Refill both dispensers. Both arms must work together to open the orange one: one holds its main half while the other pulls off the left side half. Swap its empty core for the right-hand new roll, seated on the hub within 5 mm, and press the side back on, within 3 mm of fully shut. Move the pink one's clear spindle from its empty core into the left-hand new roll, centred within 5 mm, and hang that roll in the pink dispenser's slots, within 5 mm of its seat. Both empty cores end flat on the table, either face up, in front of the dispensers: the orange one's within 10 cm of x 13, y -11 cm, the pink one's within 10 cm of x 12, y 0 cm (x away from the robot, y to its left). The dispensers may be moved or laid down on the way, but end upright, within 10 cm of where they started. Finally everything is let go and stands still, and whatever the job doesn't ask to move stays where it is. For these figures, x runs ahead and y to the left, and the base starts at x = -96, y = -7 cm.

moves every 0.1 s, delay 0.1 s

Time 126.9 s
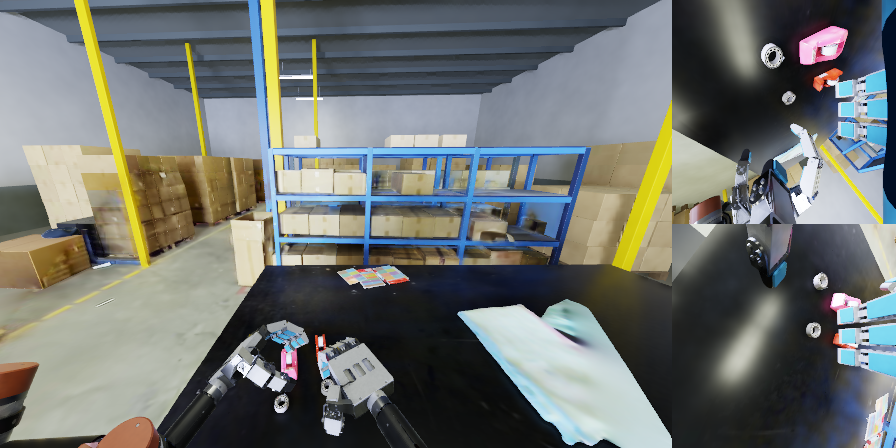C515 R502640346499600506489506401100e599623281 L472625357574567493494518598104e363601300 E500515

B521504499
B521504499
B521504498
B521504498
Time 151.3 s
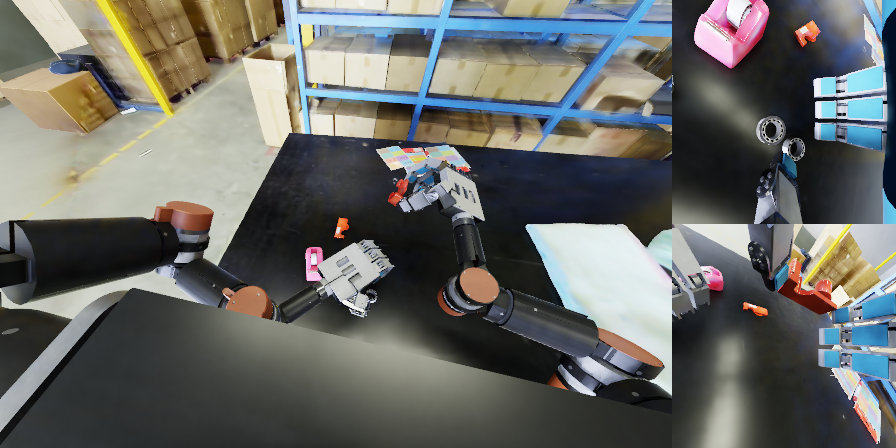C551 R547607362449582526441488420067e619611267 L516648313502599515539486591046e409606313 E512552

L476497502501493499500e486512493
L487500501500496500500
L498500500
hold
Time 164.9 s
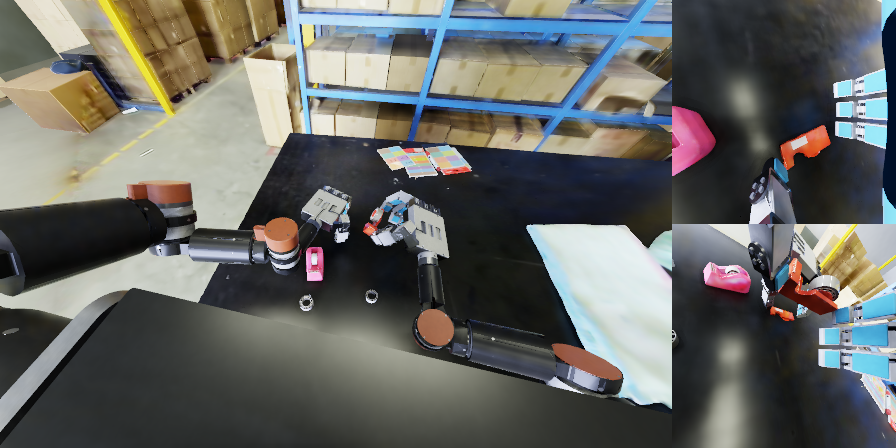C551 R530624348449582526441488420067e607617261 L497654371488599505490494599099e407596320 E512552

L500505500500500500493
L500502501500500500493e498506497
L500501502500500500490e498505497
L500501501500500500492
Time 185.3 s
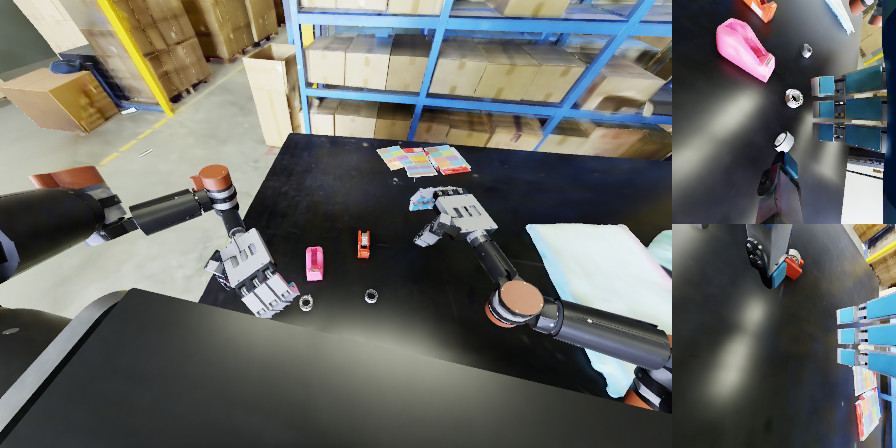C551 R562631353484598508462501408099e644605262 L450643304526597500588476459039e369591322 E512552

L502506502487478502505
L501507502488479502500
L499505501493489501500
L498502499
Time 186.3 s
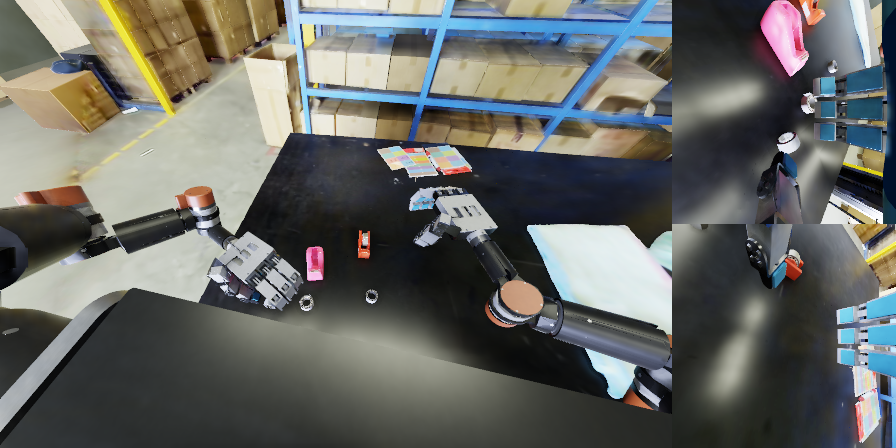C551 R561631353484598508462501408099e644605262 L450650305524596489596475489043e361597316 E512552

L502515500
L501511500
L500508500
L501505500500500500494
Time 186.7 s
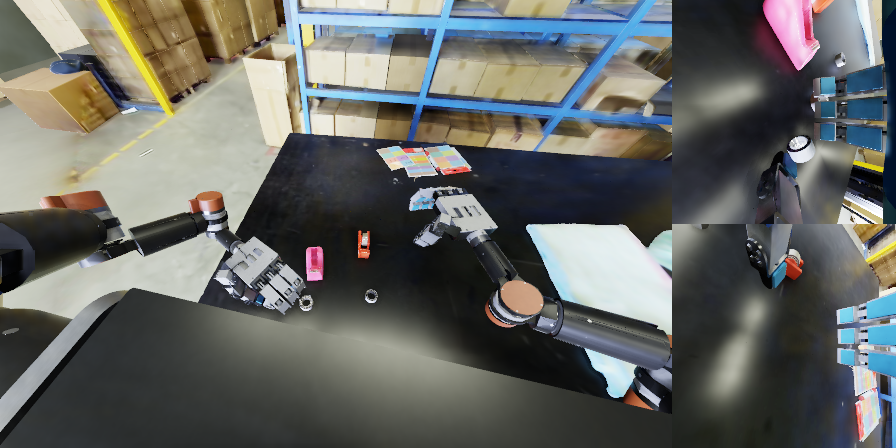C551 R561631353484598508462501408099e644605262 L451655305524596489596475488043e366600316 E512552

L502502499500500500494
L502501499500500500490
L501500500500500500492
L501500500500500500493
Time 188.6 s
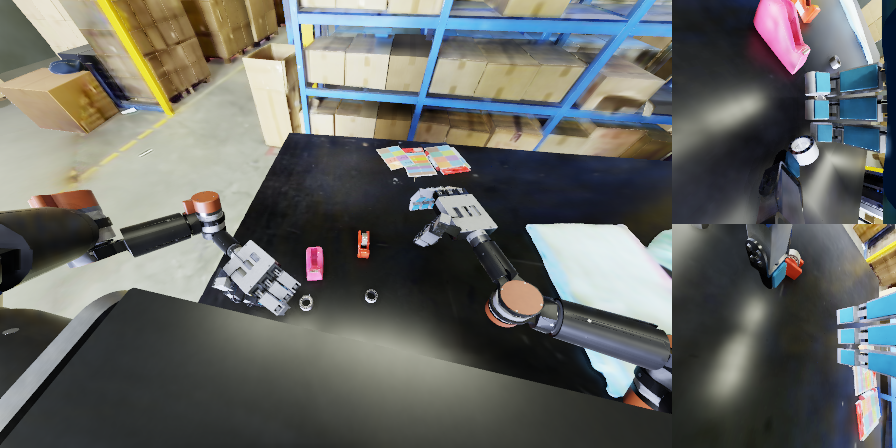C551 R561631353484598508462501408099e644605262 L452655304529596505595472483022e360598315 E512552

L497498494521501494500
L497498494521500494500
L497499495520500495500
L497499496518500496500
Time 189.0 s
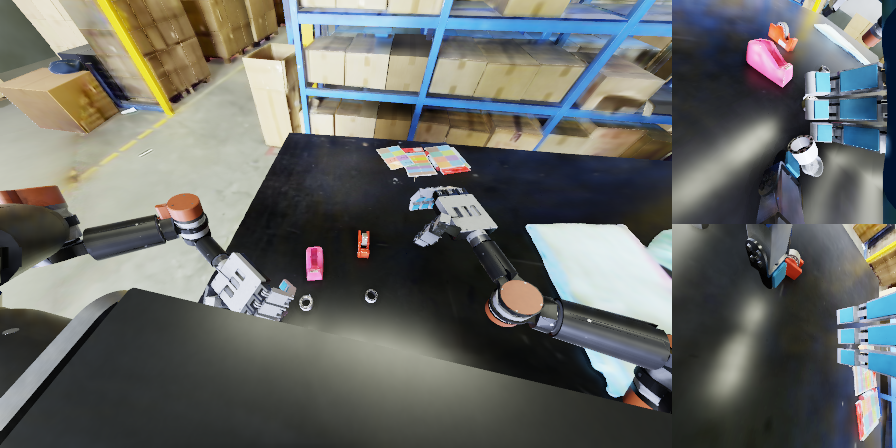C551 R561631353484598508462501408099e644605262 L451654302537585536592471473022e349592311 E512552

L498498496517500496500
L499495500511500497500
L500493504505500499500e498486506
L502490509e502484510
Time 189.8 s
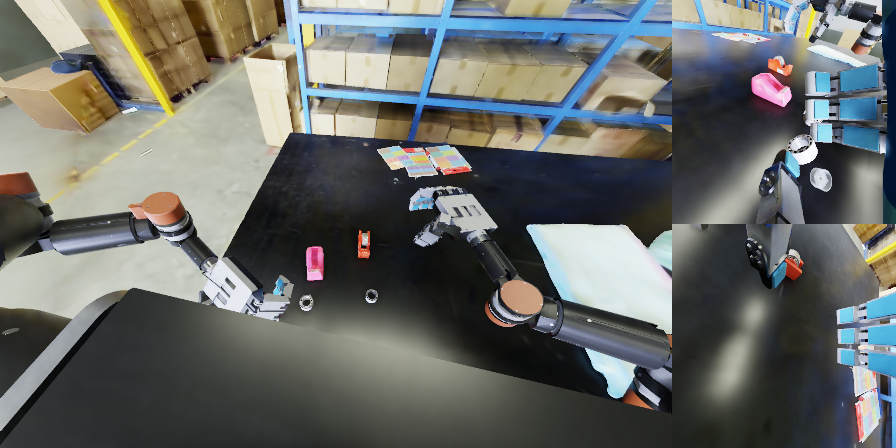C551 R561631353484598508462501408099e644605262 L451649305541573555591474467022e344584312 E512552

hold
L500492500
L501484500
L513487501497500499500
L525492501495501499500
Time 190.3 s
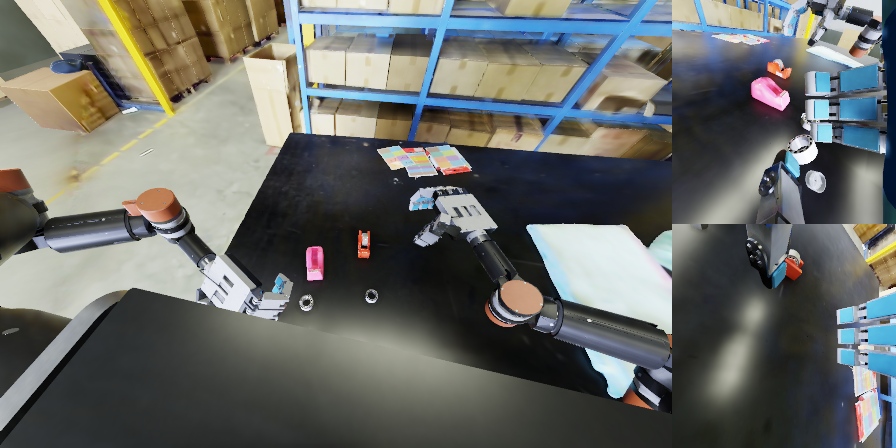C551 R561631353484598508462501407099e644605262 L453645305541574554591473467022e345583313 E512552

L535496500496501499500e531504519
L542499500498501499500e537505521
L546500500502503501500
L551500500505504501500
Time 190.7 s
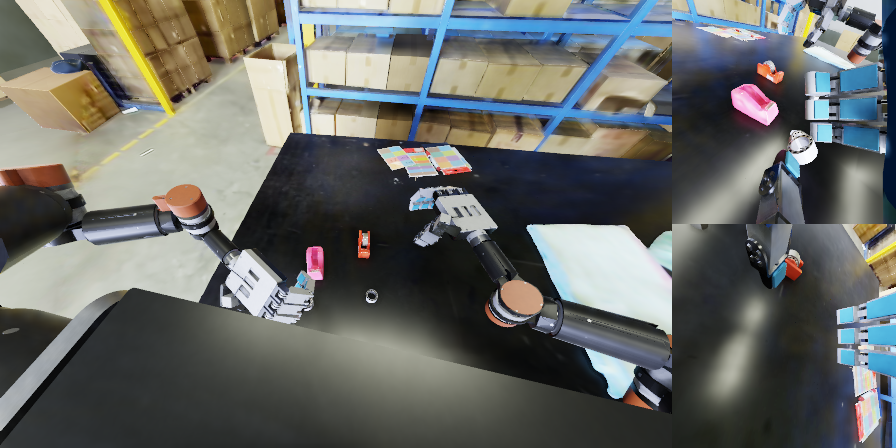C551 R561631353484598508462501408099e644605262 L469644306542576550590471467022e358585320 E512552

L552500500508505500500
L552500500510505500500
L550499499512505501500
L547499500512505501500
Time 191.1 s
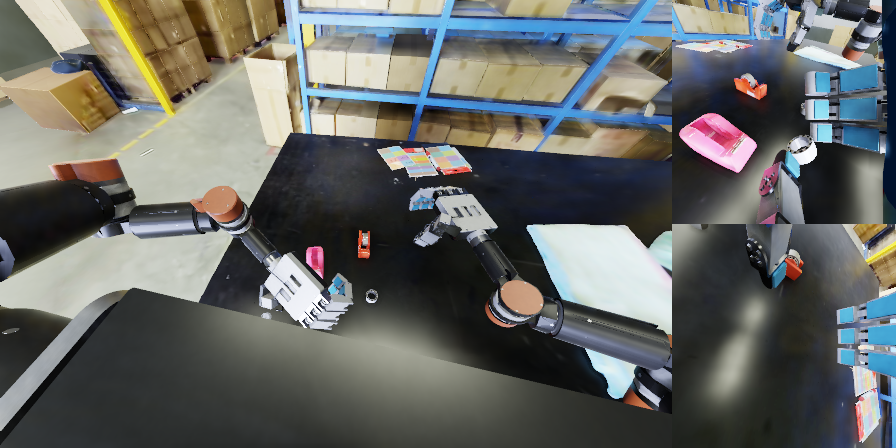C551 R562631353484598508462501408099e644605262 L491645306545569557588478458021e379587326 E512552

L539505499510504501500e541507498
L530511499508503501500e532514493
L517516498504502500500
L504520498
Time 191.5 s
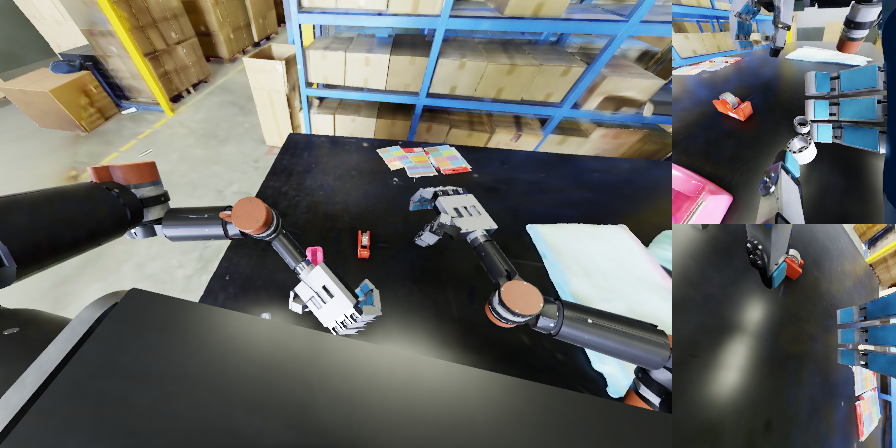C551 R562631353484598508462501408099e644605262 L506648307547562563586486451021e395589326 E512552

L500516499
L500511499
L500506500500500500518
L500501500500500500518e499505497
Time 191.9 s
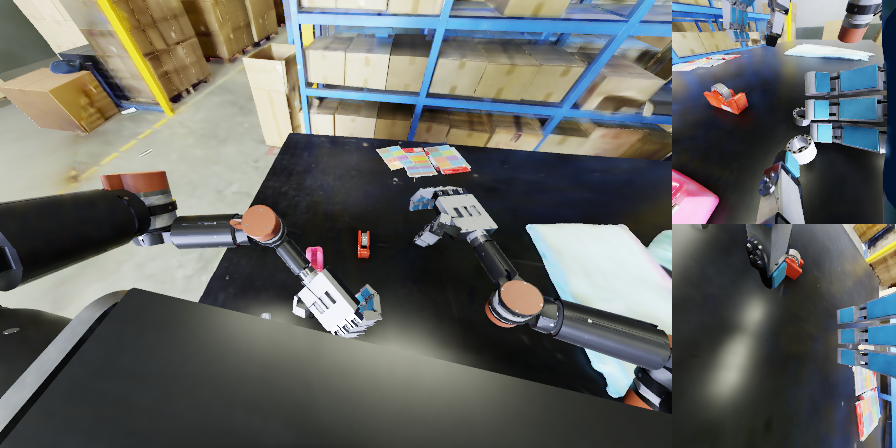C551 R562631353484598508462501408099e644605262 L507654307547561564586486450025e397592324 E512552

L500500500500500500506
hold
hold
hold
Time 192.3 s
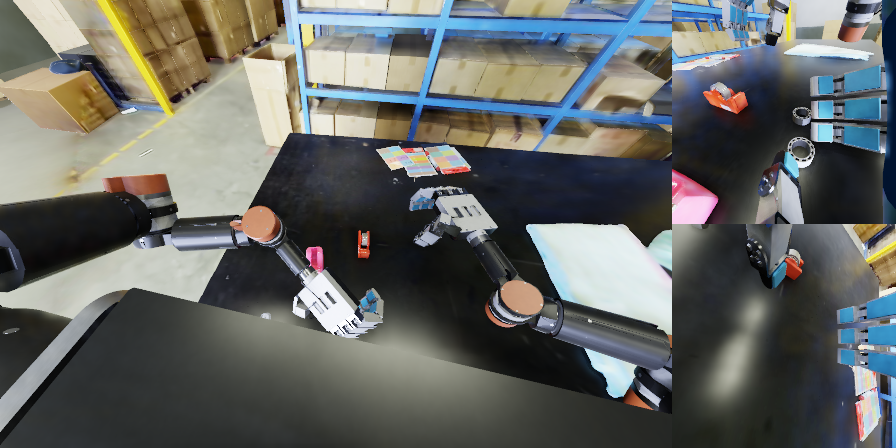C551 R562631353484598508462501408099e644605262 L507655307547561563586486450034e397594324 E512552

L499500501500500500511
L498500502500500500510
L499499501499500500505
hold
hold
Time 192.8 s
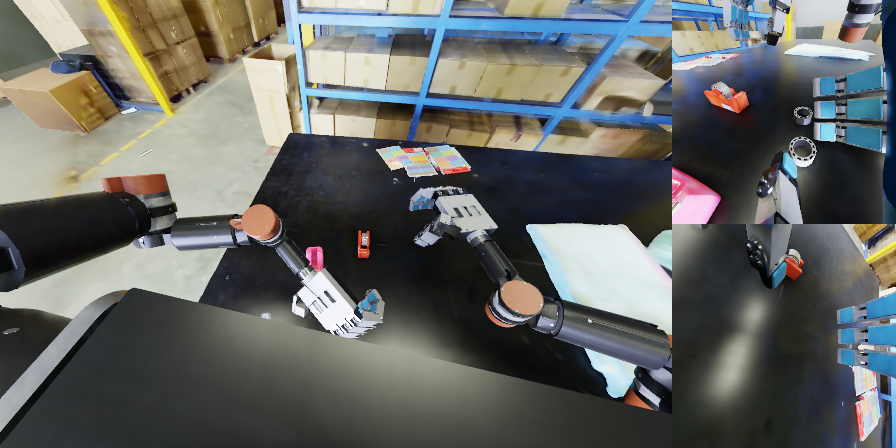C551 R562631353484598508462501408099e644605262 L506654307547562563586486450043e396593324 E512552

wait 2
L499490500501499500500
L499480501
L488481501492496502500
L477486501483492504500
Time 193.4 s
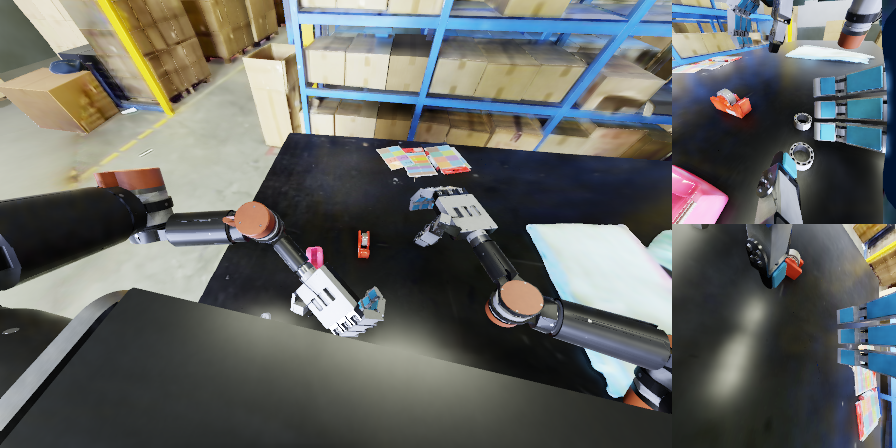C551 R562631353484598508462501408099e644605262 L504648307544566561588485454043e393591325 E512552

L473493502480491505500
L471498502478490505500e472511494
L471499501477489505505e471512492
L471500501478489505505
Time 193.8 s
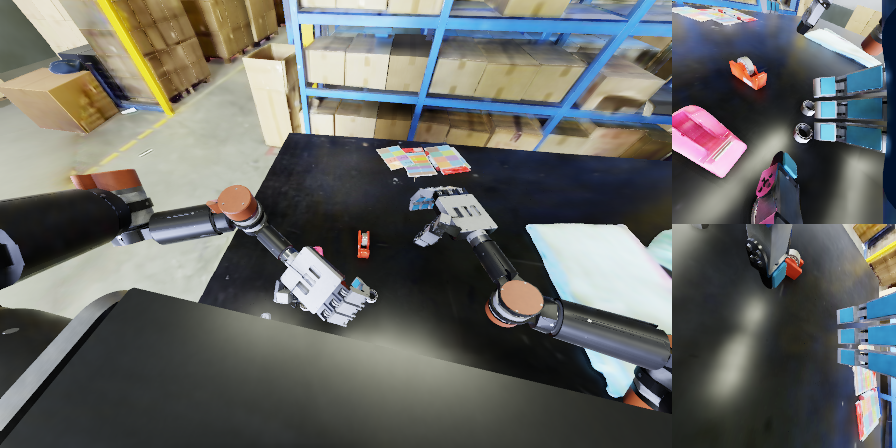C551 R561631353484598508462501408099e644605262 L493646307531584544594480472044e383593324 E512552

L471500501478490505500
L471500501478490506500
L472500502480490505500
L475500501481491504500
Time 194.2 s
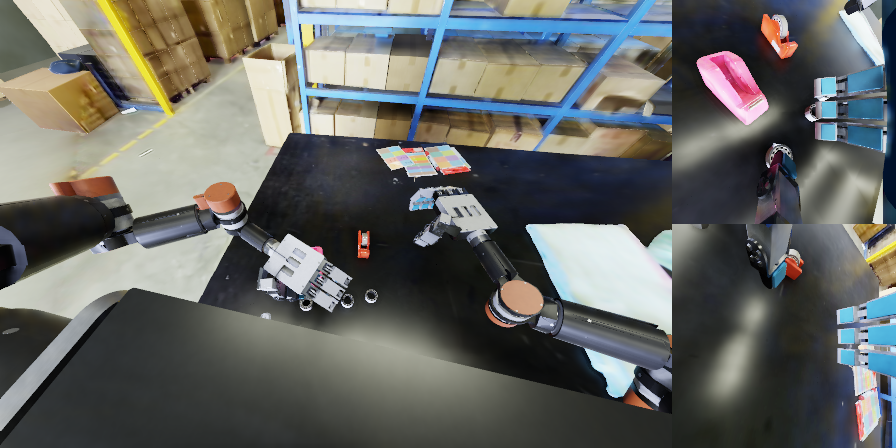C551 R561631353484598508462502408099e644605262 L480646307519597516598482494046e372595321 E512552

L486501501489496503500
L497500501
hold
hold
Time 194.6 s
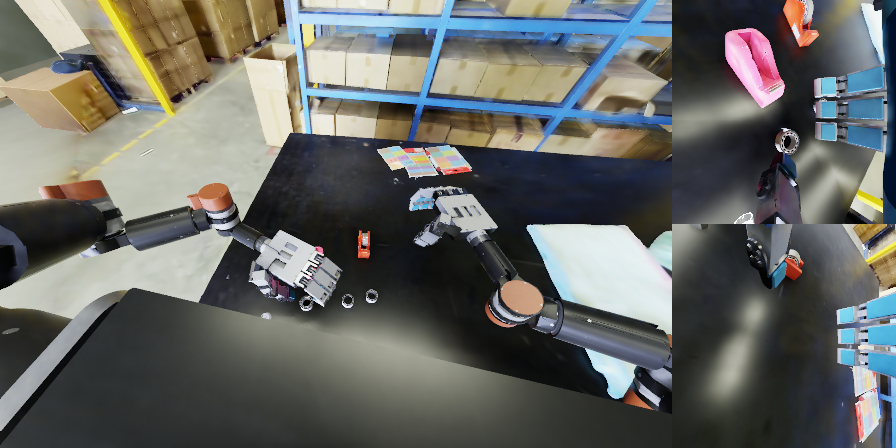C551 R561631353484598508462502408099e644605262 L475646307515599504599485501046e368596319 E512552

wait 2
L501510499
L501519499
L501519499
L501517499
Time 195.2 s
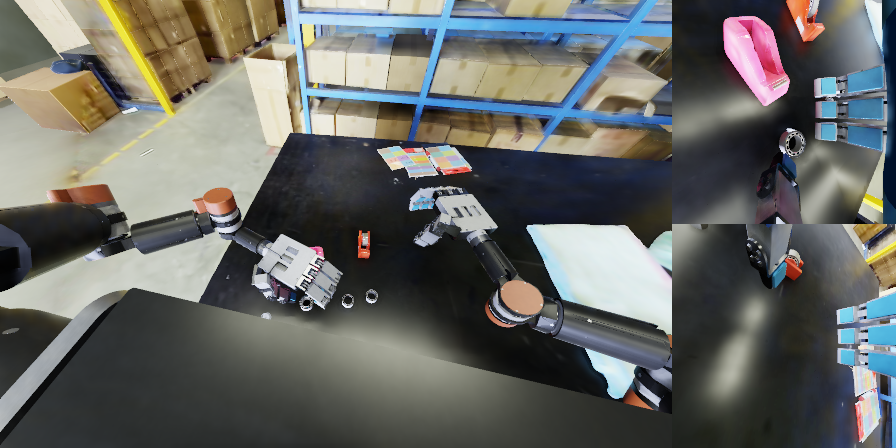C551 R561631353484598508462502408099e644605262 L476651307515599504599485501046e369598318 E512552

L500512499
L500508499
L501505500500499500496
L502502500
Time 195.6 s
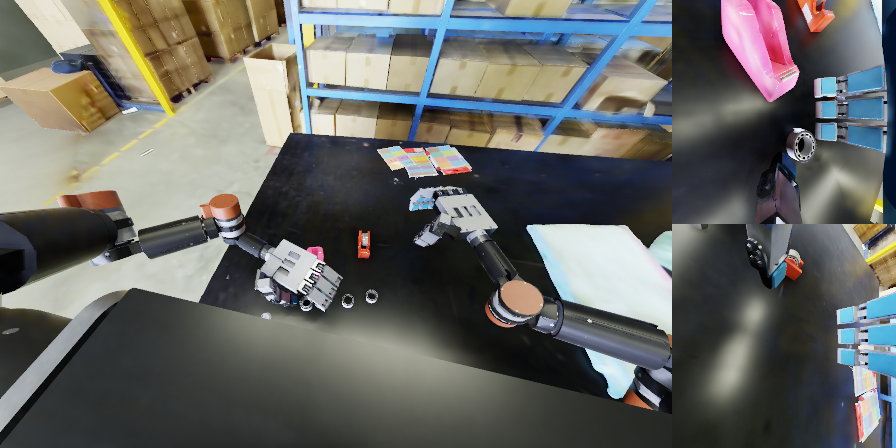C551 R561631353484598508462502408099e644605262 L476656307515599504599485502046e371601317 E512552

L502501499500500500489
L502501499500500500493
L501500500500500500493
L500500500500500500492
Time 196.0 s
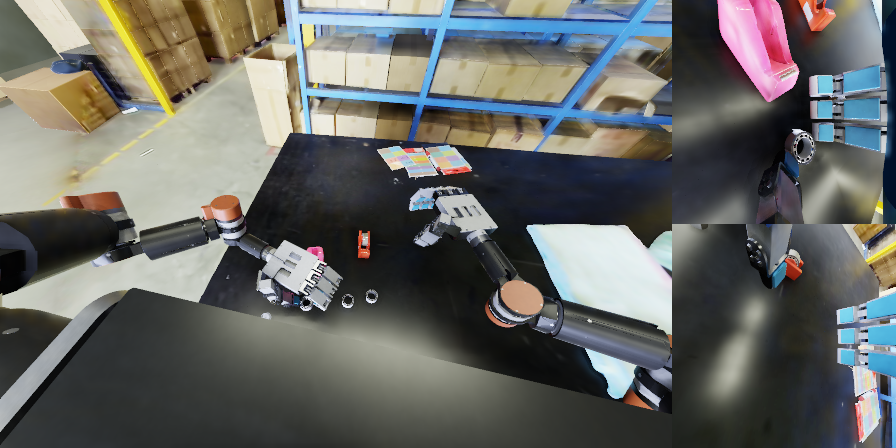C551 R561631353484598508462502408099e644605262 L476657307515599504599485502028e371602317 E512552

hold
hold
hold
hold
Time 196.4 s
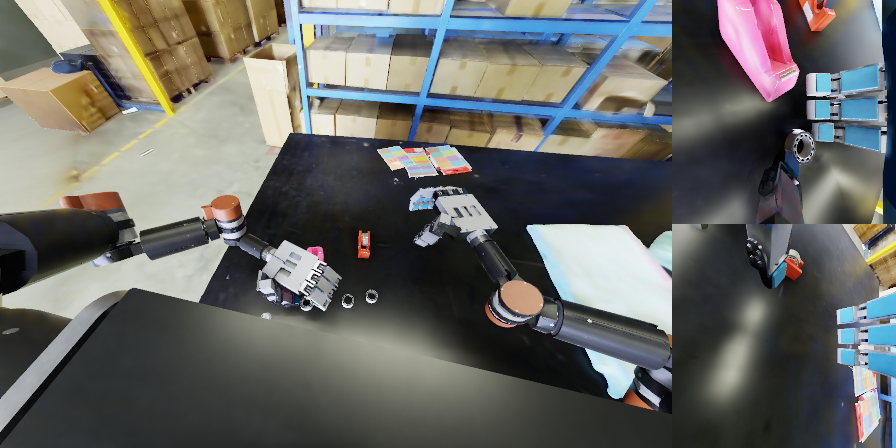C551 R561631353484598508462502408099e644605262 L476657307515599504599485502027e371601317 E512552

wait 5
L500490500
L500480500
L487481492501504500500
L474484482501508500500
L465492475500511500500
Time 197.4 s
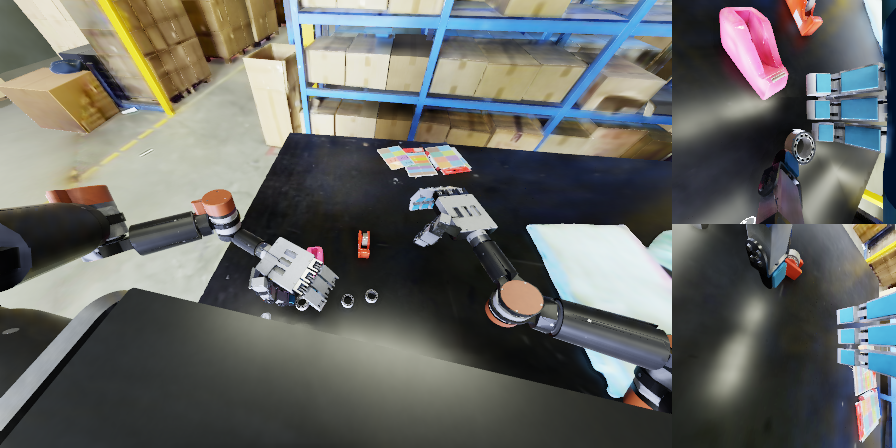C551 R562631353484598508462502408099e644605262 L471649302516599504599485496027e366597318 E512552

L459499471500513500500
L461501472500512501500
L464501474500511501500
L472501480500508500500
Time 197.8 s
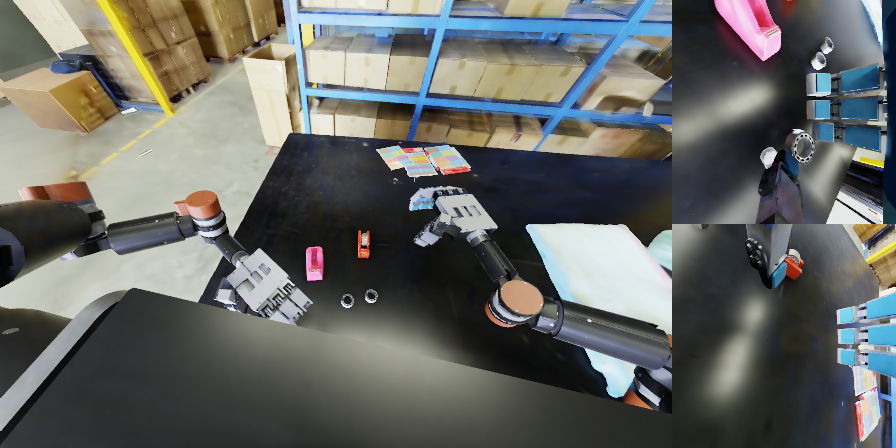C551 R561631353484598508462501408099e644605262 L456649291516599501597485479027e359594317 E512552

L479501485500506500500
L489500492500503500500
L498500499
hold
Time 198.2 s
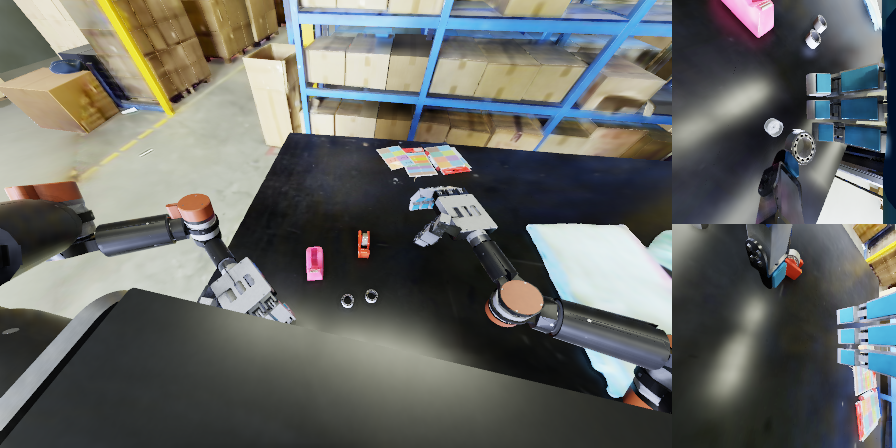C551 R561631353484598508462501408099e644605262 L449649286516599500595485472027e355592315 E512552

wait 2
L500499509508500496500
L501499519517500491500
L500499519516500491500
L500499516514500493500
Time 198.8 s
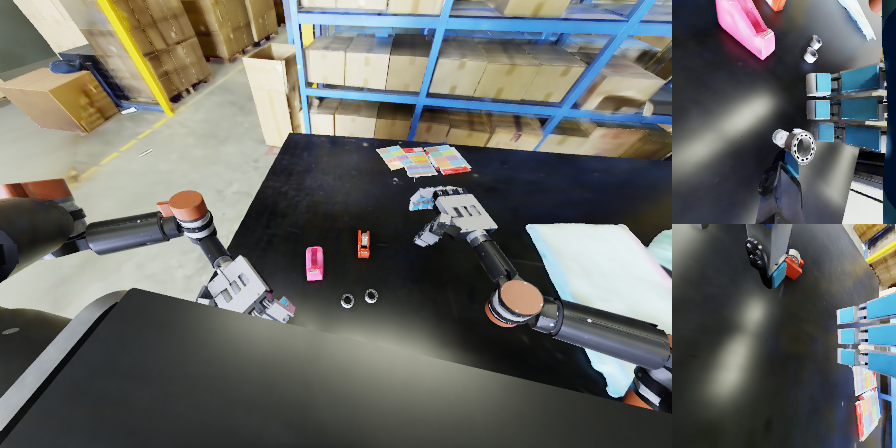C551 R561631353484598508462501408099e644605262 L449649291524596516593481469027e353591315 E512552

L500503509507500497500
L499507502
L500506500e503497504
L500504499e503495504
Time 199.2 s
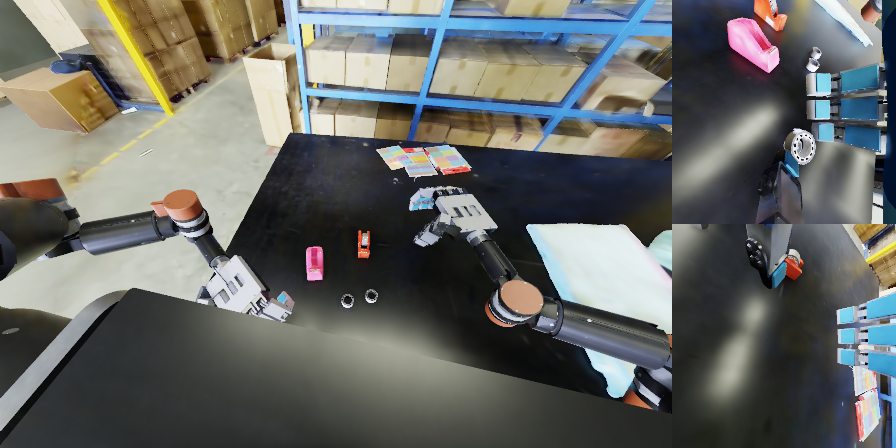C551 R561631353484598508462501408099e644605262 L449651294529593524592480468027e351590314 E512552

L499503498
L499502497
L499501498
hold
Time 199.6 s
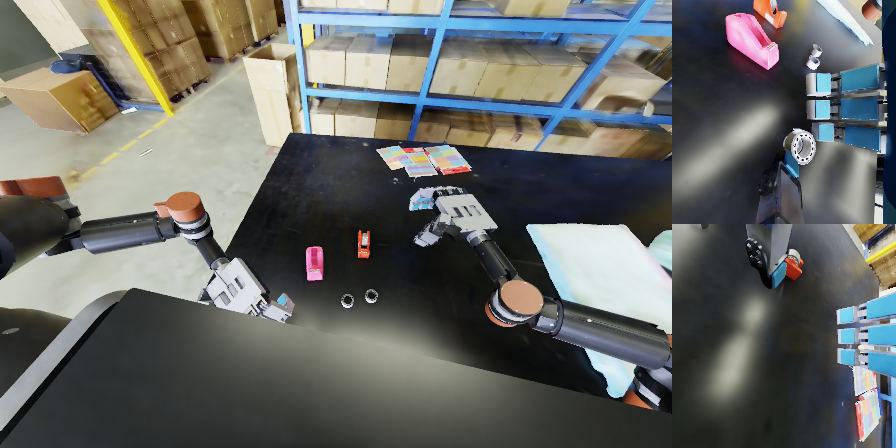C551 R561631353484598508462501408099e644605262 L449652293529593524592480468027e351589315 E512552

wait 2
L500501500
L499502500
L499502500499500500500
L500503500
L500502500499500500500
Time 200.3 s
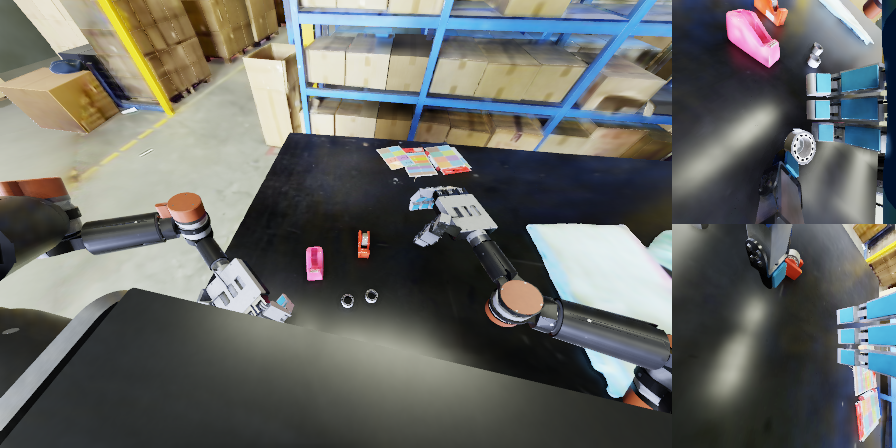C551 R561631353484598508462501408099e644605262 L448653293528593523593480468027e352589315 E512552

L500502501497500501500
L501502501496500502500e508499505
L501502501496500502500e508499505
L500502501496500502500
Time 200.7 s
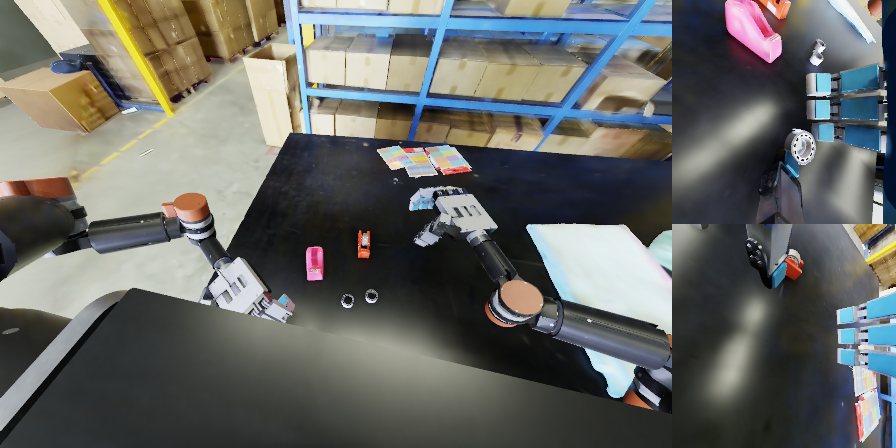C551 R561631353484598508462501408099e644605262 L448654293527594519593480469027e353590316 E512552

L501502500496500502500
L501502501496500502500
L501502501496500502500
L501502501496500502500
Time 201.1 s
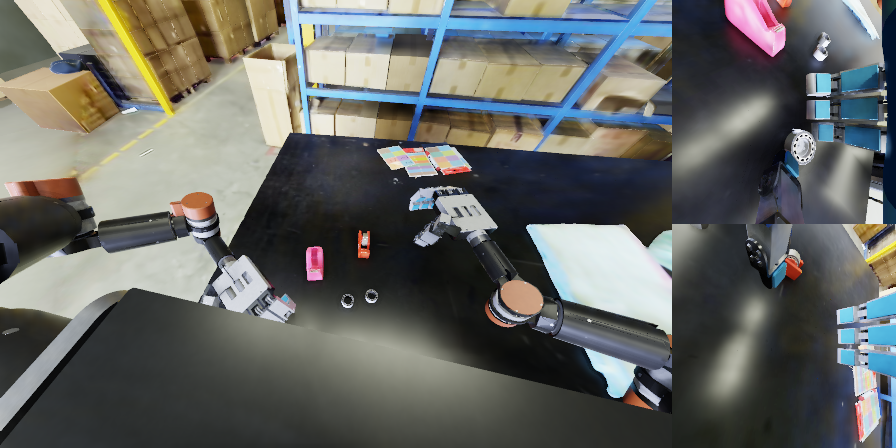C551 R561631353484598508462501408099e644605262 L448655294523597512594482470026e356591317 E512552

L501502501496500502500
L501502500496500502500
L501502500496500502500
L500502501496500502500
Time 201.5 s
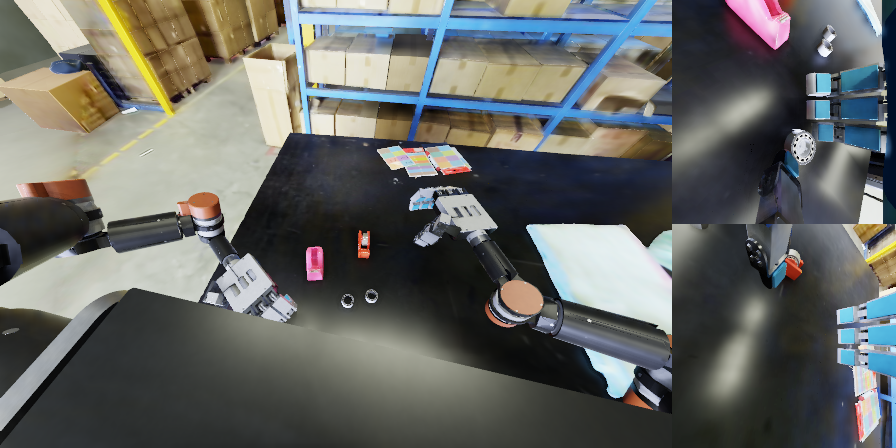C551 R561631353484598508462501408099e644605262 L449656294520598506594483471026e359593317 E512552

L501502501495500503500
L501502501495500503500
hold
hold
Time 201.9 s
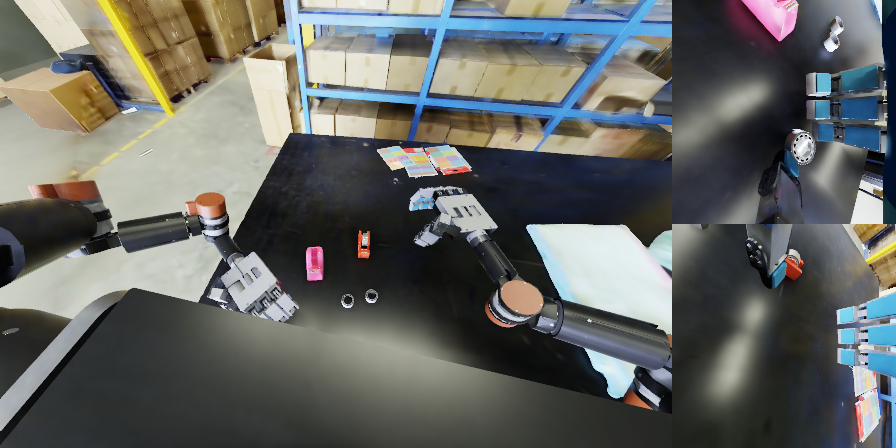C551 R561631353484598508462501408099e644605262 L449657294516599500595484472026e362594318 E512552

hold
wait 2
L505499500500499500500
L509498500500497500500
L513499500500495500500
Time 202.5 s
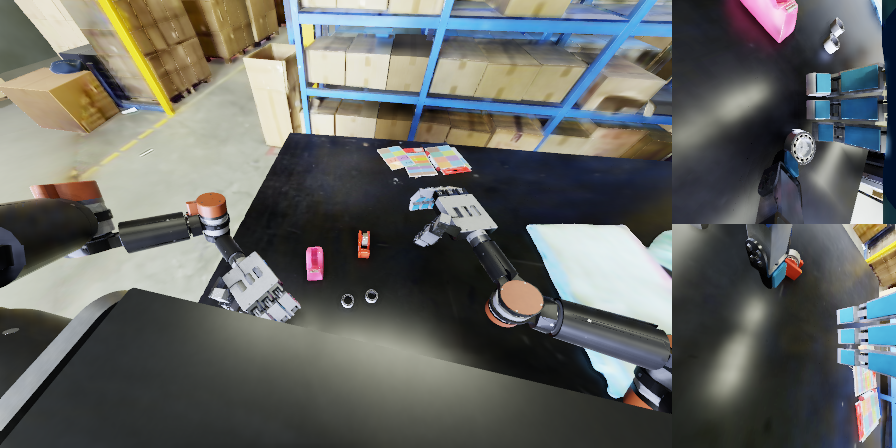C551 R561631353484598508462501408099e644605262 L451656294517599501595484474026e362594318 E512552

L517500499501495500500
L521499499501494500500
L524499500501492500500
L525500503501492500500
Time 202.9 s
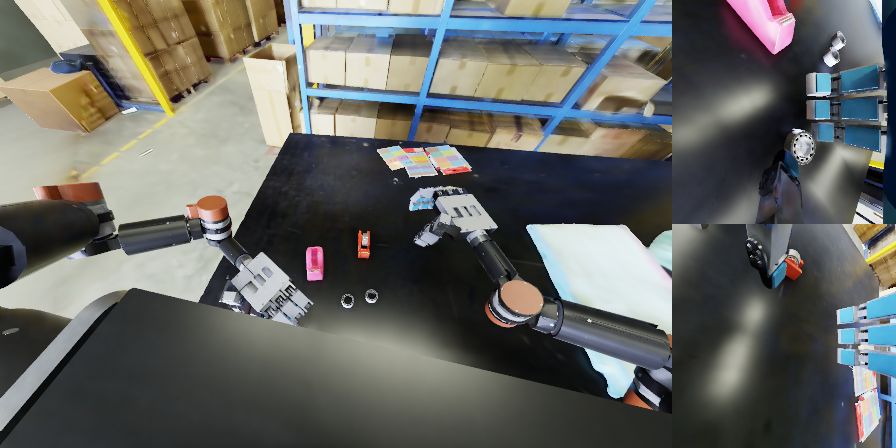C551 R561631353484598508462501408099e644605262 L460656295516599504598485485026e363595318 E512552

L524500507501492500500
L522499512501493500500
L520499516501494500500
L518500519501494499500
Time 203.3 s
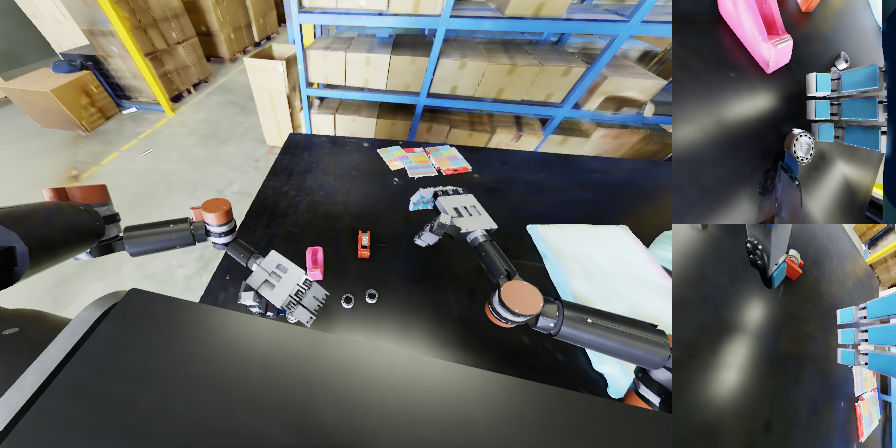C551 R561631353484598508462501408099e644605262 L469656299515599507599485494026e366597318 E512552

L515500521501494500500
L514499522501495500500
L514499522501495500500
L513500520501495500500
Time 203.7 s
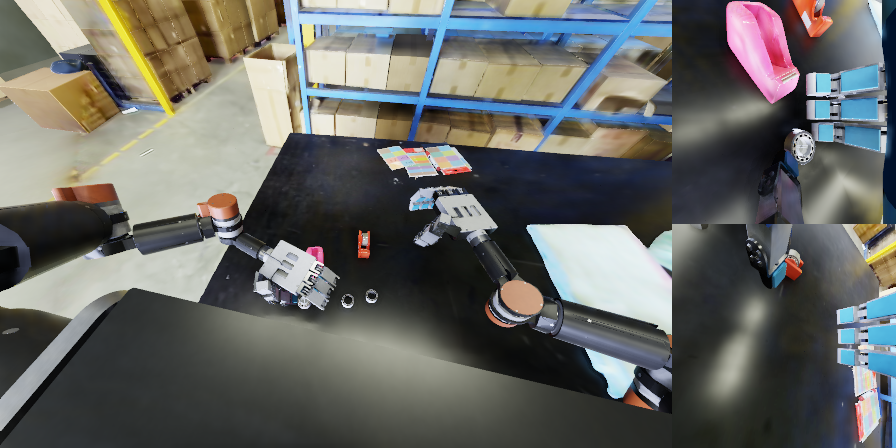C551 R561631353484598508462501408099e644605262 L476656308515598510599485503026e370597319 E512552

L512499518501496500500
L509499515
L507500512500498499500
L505498509508498499500
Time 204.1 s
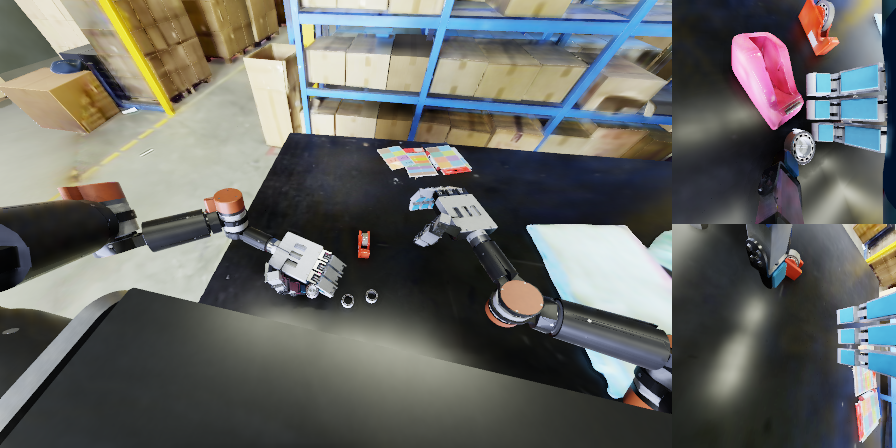C551 R561631353484598508462501408099e644605262 L481656317515598512598484508026e373597320 E512552

L501497506516500499500
L499497504518500499500
L500496504519500499500
L499497502519501499500
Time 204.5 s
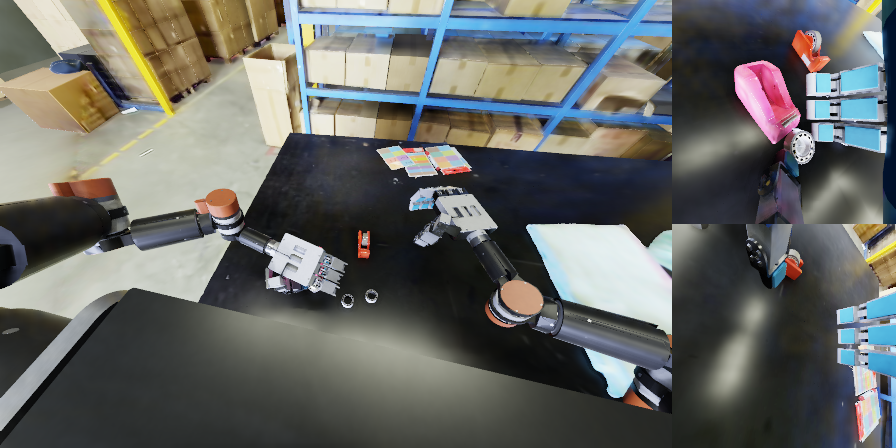C551 R561631353484598508462501408099e644605262 L481655319516592535598481505026e369594321 E512552

L499497501518500499500
L499497500517500499500
L499498500517500499500
L499499499516500500500
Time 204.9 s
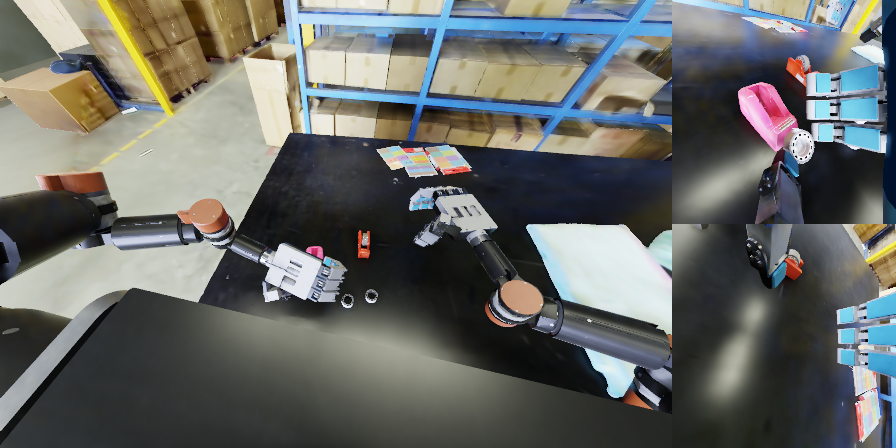C551 R562632352484598509460501408099e642607260 L481655321519579559598479497026e365592325 E512552

L499499498515501500500
L500499499515501499500
L500499500513500499500
L500499500513501500500
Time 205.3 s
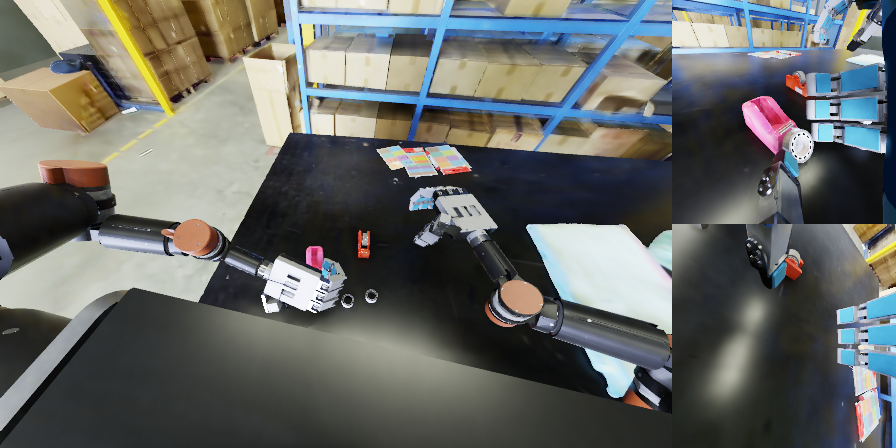C551 R562632352484598509460501408099e642607260 L481655321519560577597479492026e366586328 E512552

L500500500513501500500
L499500500514500499500
L499501500516500499500
L500501499516501500500
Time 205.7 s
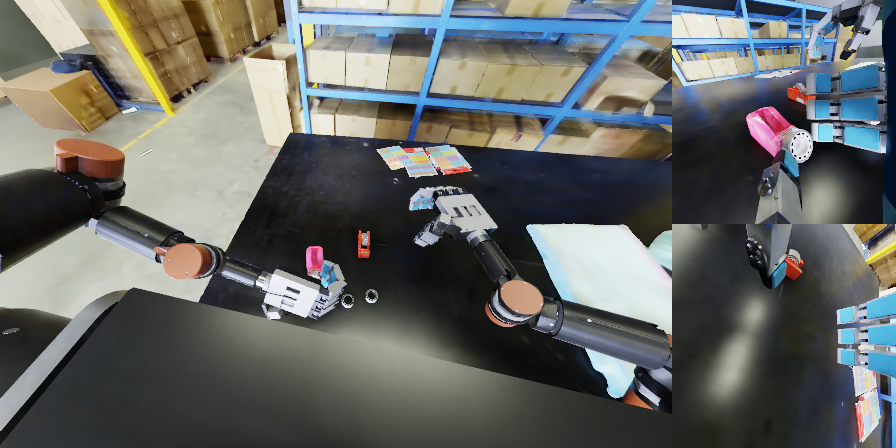C551 R561631353484598508462501408099e644605262 L481653321518541590597479490026e374577329 E512552

L501501498515501500500
L500502497515501500500e521500503
L499502495514501500500e521505501
L499502496507500500512
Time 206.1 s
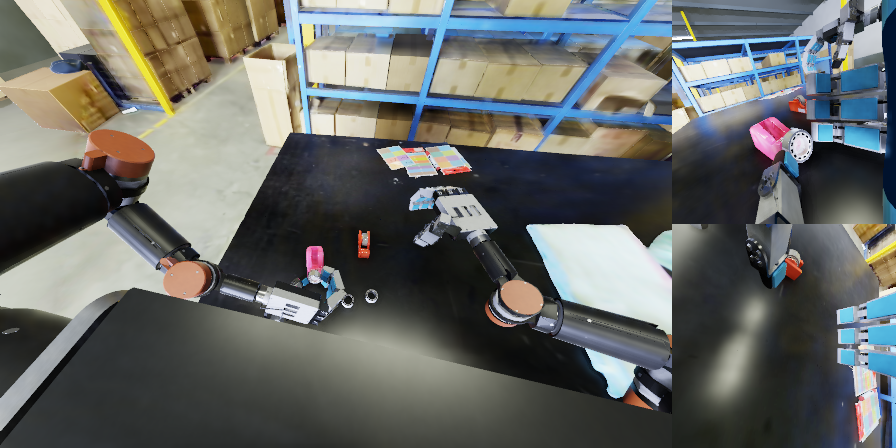C551 R561631353484598508462501408099e644605262 L481653320519518597597482484026e384574332 E512552

L500501498501500500512
L500500500500500500505
hold
hold
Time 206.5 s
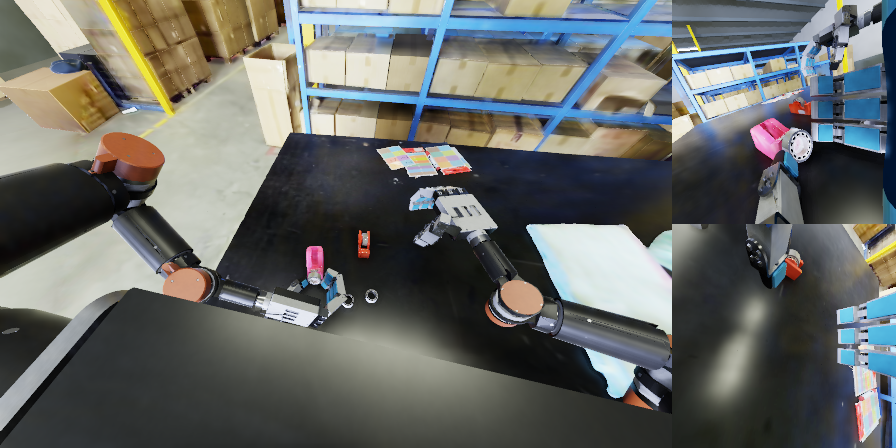C551 R561631353484598508462501408099e644605262 L481653320519517597597482484035e387574332 E512552

hold
L500500500500500500509
L499500500500500500509
L498500500500500500511
L498499500500500500509
